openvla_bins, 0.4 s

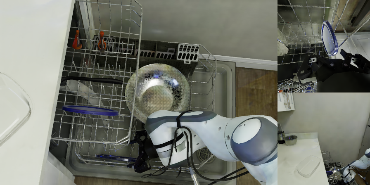R -39 232 1376, -72 29 63, -1 90 -44, 88. Camera 852, 4 -34 -94

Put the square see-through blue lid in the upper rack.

128 128 128 128 128 128 255
